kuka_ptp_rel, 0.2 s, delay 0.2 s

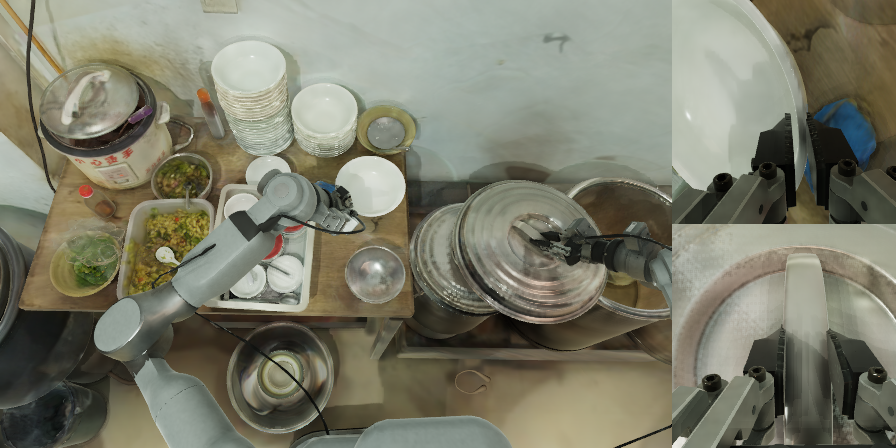R joints -119 3 82 93 57 -26 -49, 497 -402 133, 51 49 -71, 68 -73 -1, 24. L joints -13 -51 36 -95 11 7 72, 584 43 154, 39 -38 -84, -60 58 -55, 7. Camera 103 88 1095, 42 -1 -91, -3 -100 0

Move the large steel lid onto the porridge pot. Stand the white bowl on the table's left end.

R: PTP_REL {A1 0.21, A2 0.64, A3 0.42, A4 -2.62, A5 -0.65, A6 -0.26, A7 -0.51}
R: GRIP(0.0)
L: PTP_REL {A1 -1.49, A2 3.99, A3 0.65, A4 -1.54, A5 -1.91, A6 -0.30, A7 -0.19}
L: GRIP(0.0)
